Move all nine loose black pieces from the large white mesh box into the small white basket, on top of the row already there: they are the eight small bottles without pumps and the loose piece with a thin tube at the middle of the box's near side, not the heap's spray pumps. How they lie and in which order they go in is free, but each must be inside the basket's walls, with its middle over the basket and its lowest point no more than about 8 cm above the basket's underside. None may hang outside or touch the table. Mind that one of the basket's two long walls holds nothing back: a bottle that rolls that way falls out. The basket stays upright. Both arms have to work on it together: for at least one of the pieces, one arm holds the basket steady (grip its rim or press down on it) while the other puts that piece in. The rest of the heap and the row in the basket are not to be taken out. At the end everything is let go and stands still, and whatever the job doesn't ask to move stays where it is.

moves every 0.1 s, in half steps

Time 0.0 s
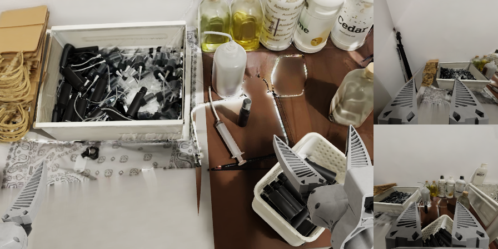C564 R554667330487536592599499514119e556618168 L424668315487536592599501514119e444616154

R514514499494490499489 L505510519494510499500
R526528496489480498489 L509520539486518501500
R534536496485474497478 L517524566480530501500
R538544495483470496485 L523528583476538502500
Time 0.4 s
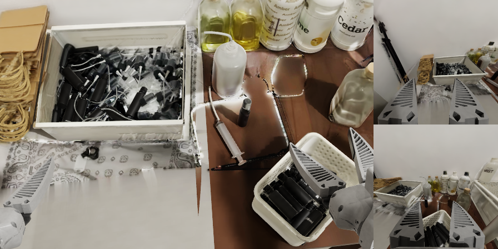C564 R560673328475544586596499528094e564624172 L426675323501548588600502498119e433629165

R540546497483468496477 L524524593476540502500
R541546499483468498485 L522520595476542503500
R541546499483468498476 L519514592479542509500
R543544498483468496485 L516510587483542516500
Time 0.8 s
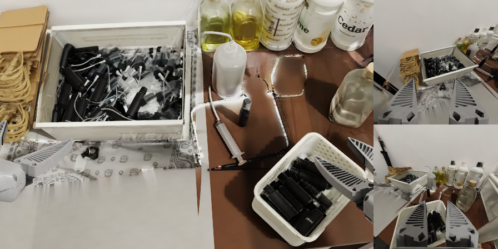C564 R569682327458555572587502549061e584633183 L432681339524563574595501469119e404643198

R545542498483468496478 L526506578488546529500
R545542498483468496486 L528500576493550543500
R537532500487474497485 L529494573495552548500e390376663
R528522504491480496493 L524486577497552548500e414356668
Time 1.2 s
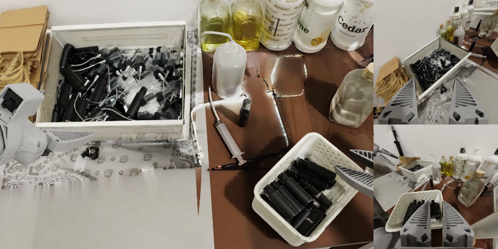C564 R576690325446563556576507565036e601633195 L444686350531576557575518436119e383628230

R515510505496490499500 L517478582499552549500
R510500506 L516470589503552549500
R505496503 L517460599505552548500e506386667
R503496503 L524456605503556551500e529398668
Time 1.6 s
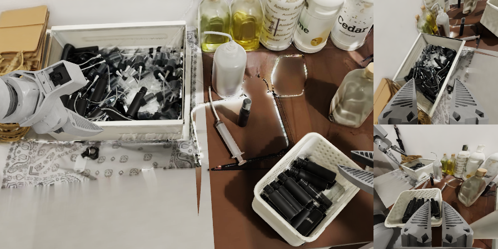C564 R577691326445564554574508567034e604633198 L451689359526586543542530414119e379608259

R503498503 L531456606502562553500e549404667
L537452608502566555500e568404661
L534454595507570548495e559412620
L533454579510568535495
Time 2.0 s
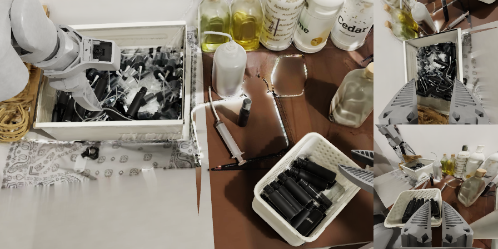C564 R578691326445564554574507567034e604633198 L457687372514593533491535407116e388594283

L523476546507566523488
L517496521502568518491
L510504508502568518487
L508506506502568518491e517464521
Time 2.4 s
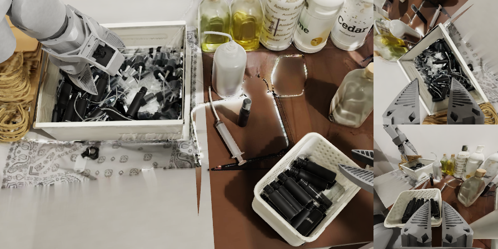C564 R578691326445564554574507567034e604633198 L460688375516595528445532423098e392588288

L507508503502568518486e525462527
L509498510504568518491
L511502510502568518487
L512508506502568516492
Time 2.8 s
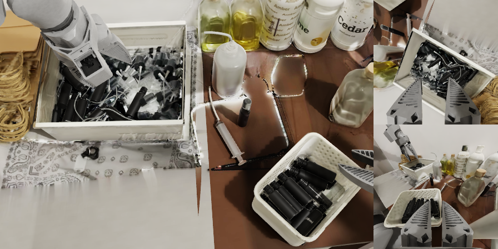C564 R578691326445564554574507567034e604633198 L461690376516597521412523458079e398582294

L513508503502568516487
L511510502500568518491
L513510501500568518486
L514508499500568518491
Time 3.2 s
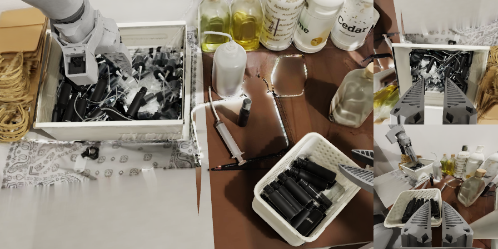C564 R578691326445564554574507567034e604633198 L462693376512598515401511504061e410580302

L514510497500568518487
L514510497500568516491
L515510494497564515488
L514512491498560517493e563468516
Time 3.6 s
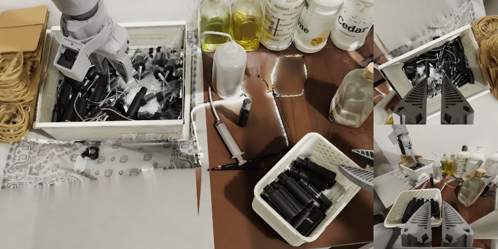C564 R578691326445564554574507567034e604633198 L463696376506599511411500546044e423577307

L513508493499554515491e556458512
L513496505503548512495
L515490511504532507495
L512496506501522504500
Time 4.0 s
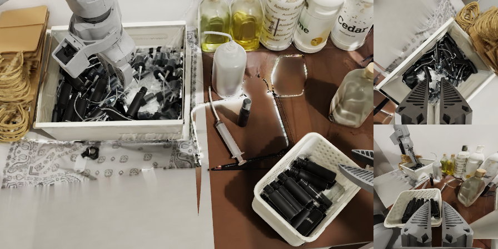C564 R578691326445564554574507567034e604633198 L464697376501600510428494569035e430572309

L507498504500512502500e521478501
L505496505e515482501
L508490508
L505496503
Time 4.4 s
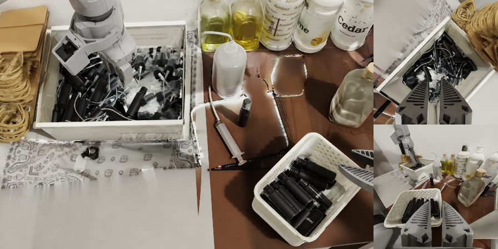C564 R578691326445564554574507567034e604633199 L464697376501599510431493572035e432569309

hold
hold
hold
R505504505505500505500 L507510496500488498500
R512508509513500511500 L515522492499476496500
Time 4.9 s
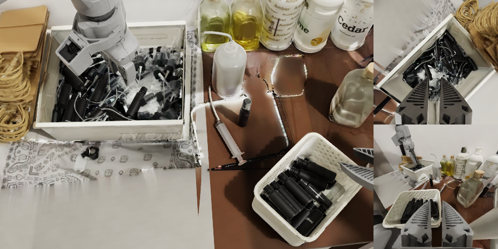C564 R579691327443561555574507567034e603634199 L466697377502599511427494568035e432571309

R512518509513500513493 L518546479497460495500
R515522511513500511494 L524560472494448493500e501546506
R508526506508500506500 L518572473494452493500e507544504
R503532503 L517568492499460494500
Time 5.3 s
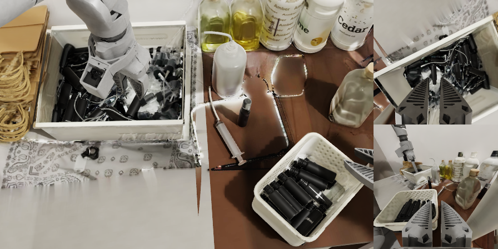C564 R581695329440553560573507568027e600638200 L471707373504599510409499542035e433579310

R498532499 L510560498500480498500
R500530498e503500503 L503556497
R500520498e506496501 L502544500
R500510498 L502536500
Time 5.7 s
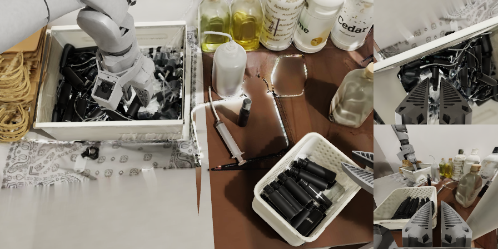C564 R581698329440553560573506568027e600638201 L472717373504599510407500537035e436585310

R495506497498500500479 L500520500500500500477
R495506497498500500479 L500510498500500500477
R495506495498500500493 L498504499500500500491
R497506497 L498502499500500500492
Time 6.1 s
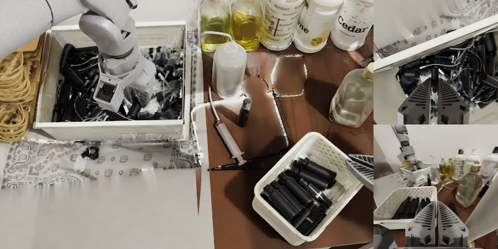C564 R581698329440553560573506568005e600638201 L473718373504599510407500537020e436586310

R497506497 L498502499500500500492
R497506497 L498502500500500500492
R497506497500500500507
R497506497
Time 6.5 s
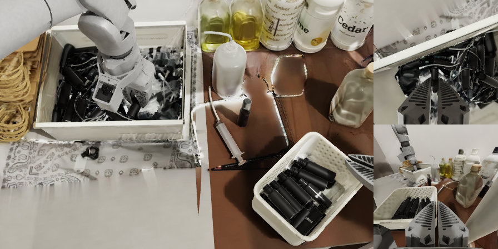C564 R581698329439552560573506568005e600638200 L472718373504599510407500537020e436586310

R499506496
R499506496
R499506496
R499506496
R499504496
R499504496
R499506496 L499478496
R499506496 L499456494
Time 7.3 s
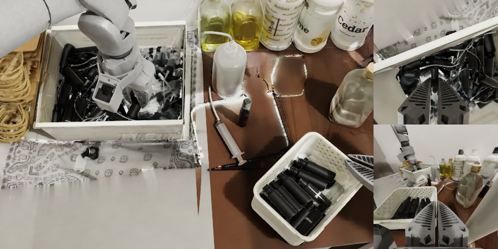C564 R581698329439552560573506568005e600638200 L472716372504599510407500537020e434584310

R499504496 L502418491500496500490
R499504496 L507394486500494498490
R499506496 L531384472501484494490
R499506496 L548386460502474491490
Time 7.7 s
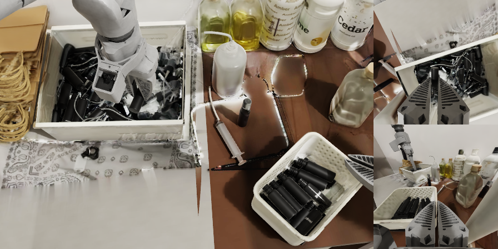C564 R581698329439552560573506568005e600638200 L477697366506599509404503529020e426575308

R499504496 L576408447504464489490
R499504496 L593430440503458487490
R499506496 L609462430503458485490
R499506496 L617482428503458485490
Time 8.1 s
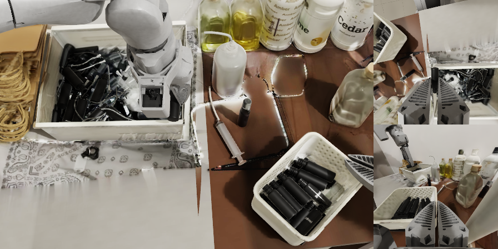C564 R581698329439552560573506568005e600638200 L497686354512598514401512501020e419570305

R499504496 L621496421501458485490e529498510
R499504496 L624502416499460486490e551498517
R499506496 L626498422501460487490
R499506496 L627498419501460485490
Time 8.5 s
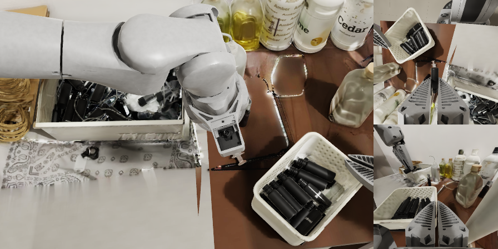C564 R581698329439552560573506568005e600638200 L522685340517597519407522472020e429572308

R499504496 L625504411499460486490
R499504496 L625504409497462486490e622518511
R499506496 L626504407497462486490e640518500
R499506496 L626500413501462487490
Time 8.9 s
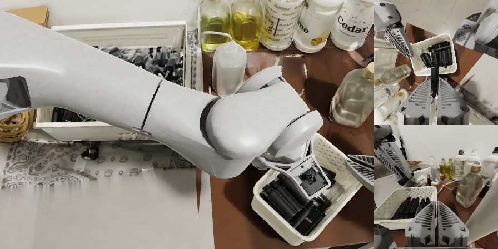C564 R581698329439552560573506568005e600638200 L547685325521595525421531447020e451577309

R499504496 L622524424499464488490
R499504496 L614548435497468488490
R499506496 L577574468499482494490
R499506496 L546588494
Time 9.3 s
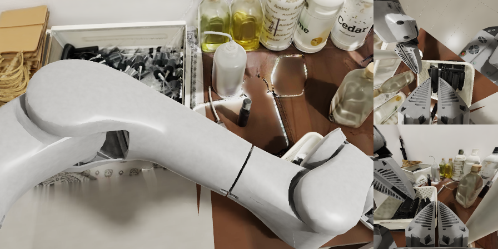C564 R581698329439552560573506568005e600638200 L565695317522593529434536434020e472590304

R499504496 L525578509
R499504496 L518562508
R499506496 L512546507
R499506496 L509536504
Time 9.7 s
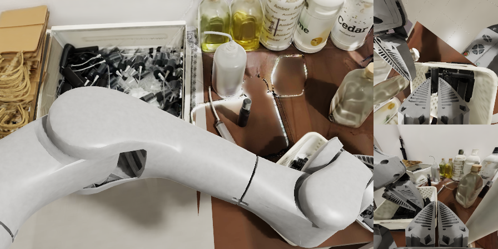C564 R581698329439552560573506568005e600638200 L568707320522593529434536434020e475597302

R499504496 L506518501498502500515
R499504496 L503506497498502500515
R499506496 L501502498500500500512e498512499
R499506496 Le498512499
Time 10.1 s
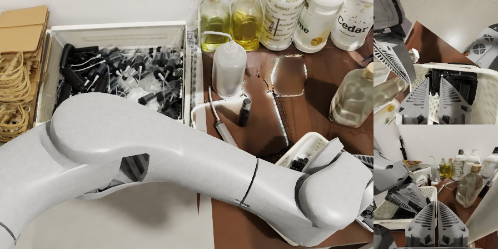C564 R581698329439552560573506568005e600638200 L569708320522593529434536435032e476599301

R499504496 L499502494
R499504496
R499506496
R499506496
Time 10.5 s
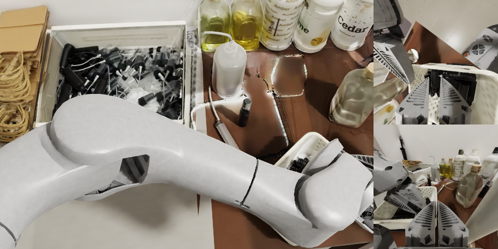C564 R581698329439552560573506568005e600638200 L569708320522593528434536434032e476599301

R499504496
R499504496
R499506496
R499506496
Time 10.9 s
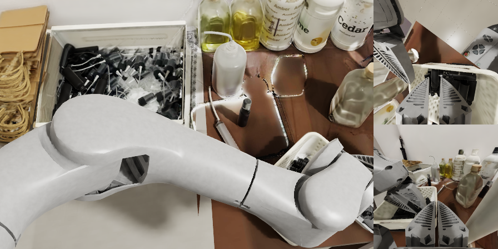C564 R581698329439552560573506568005e600638200 L569708320522593528434536434032e475599301

R499504496 L494480493
R499504496 L489458488
R499506496 L471424490
R499506496 L454404494
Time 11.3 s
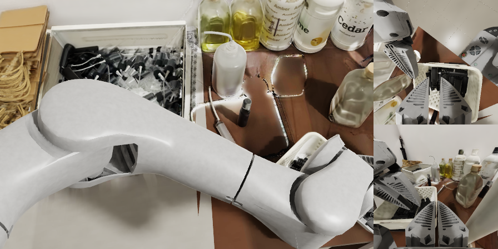C564 R581698329439552560573506568005e600638200 L566697317523593528434536434032e471594304

R499504496 L415418522497500505500
R499504496 L385442543492500508500
R499506496 L367470564488498509500
R499506496 L363490573488498509500
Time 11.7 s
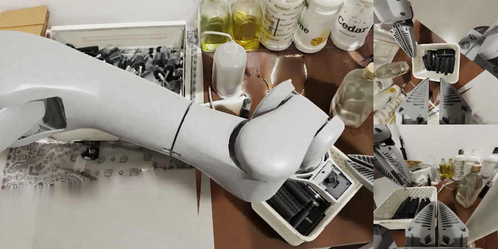C564 R581698329439552560573506568005e600638200 L544688324518596521432528432032e452583310

R499504496 L359500576488498509500
R499504496 L361498573485498508500e388442495
R499506496 L361496573485498508500e400436486
R499506496 L363490583490498509500
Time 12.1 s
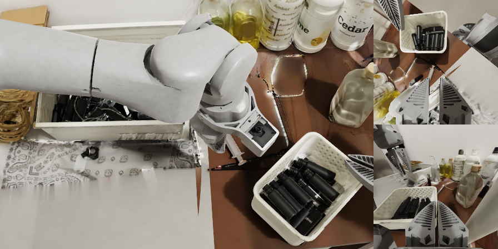C564 R581698329440552560573506568005e600638200 L517688337512599511431516429032e431574309

R499504496 L362494577488498509500
R499504496 L362496571485498508500
R499506496 L364506568485498508500e459470483
R499506496 L366516568487498507500e479476488
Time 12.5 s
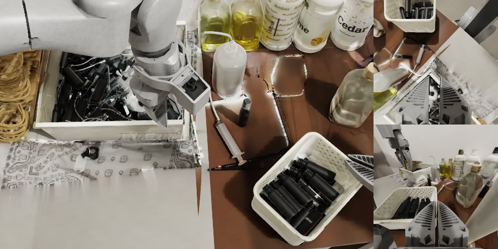C564 R581698329440552560573506568005e600638200 L489690350506600501431505428032e420570306

R499504496 L382522566491498506500
R499504496 L394532555489498507500
R499506496 L414542538491498506500
R499506496 L431544530493500504500e525512511
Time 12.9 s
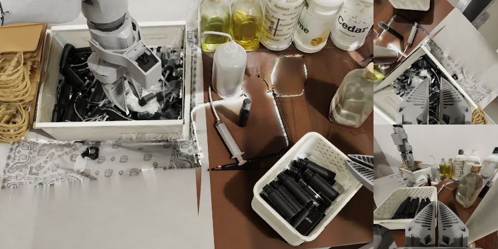C564 R581698329440552560573506568005e600638200 L469697360501600494433497426032e420572306

R499504496 L451536520493502504500e531504511
R499504496 L470516523
R499506496 L490506511
R499506496 L496506499
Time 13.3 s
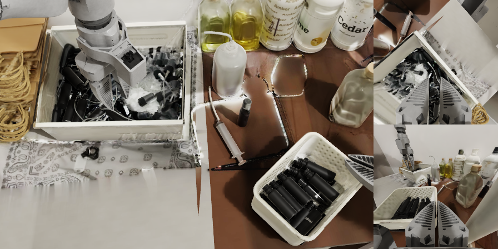C564 R581698329440552560573506568005e600638200 L463700364500600493432495427032e423573307

R499504496
R499504496
R499506496
R499506496
R499504496
R499504496
R499506496 L500520498
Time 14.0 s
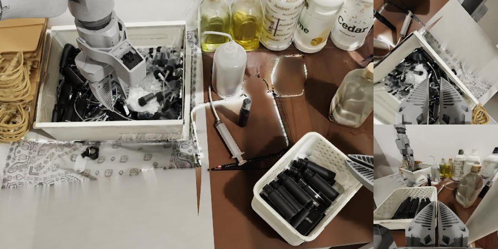C564 R581698329440552560573506568005e600638200 L463701364500600493432495427032e423574307

R499506496 L497540497
R499504496 L494562493
R499504496 L496572493e525532509
R499506496 L498562492e527526508
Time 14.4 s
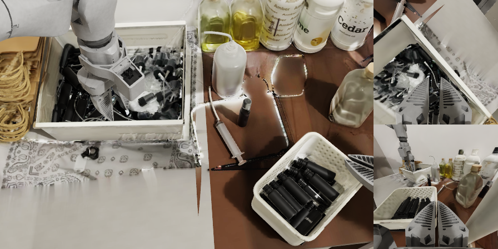C564 R581698329440552560573506568005e600638200 L462713363500600493432494427032e425579308

R499506496 L505542495
R499504496 L507530496
R499504496 L503528495
R499506496 L500516498500500500479
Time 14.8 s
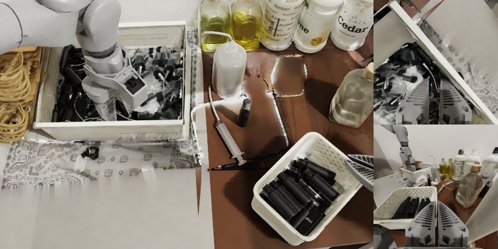C564 R581698329440552560573506568005e600638200 L463719362500600492432495427027e428582309

R499506496 L500506498500500500479
R499504496 L500500500500500500490e509496502
R499504496 L500500500500500500491
R499506496 L503496503500500500491
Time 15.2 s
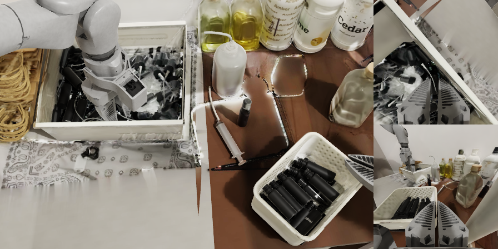C564 R581698329440552560573506568005e600638200 L462720362500600492432494427021e429582309

R499506496 L503496503
R499504496
R499504496
R499506496
R499506496
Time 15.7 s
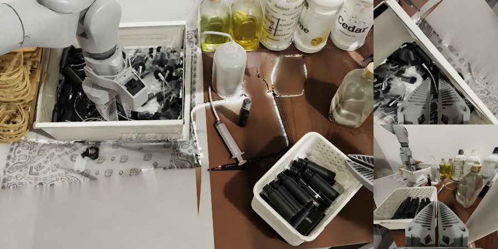C564 R581698329440552560573506568005e600638200 L463719362500600492432494427021e429582309

R499504496
R499504496
R499506496
R499506496
R499504496 L499478506
R499504496 L499456513
R499506496 L505418519
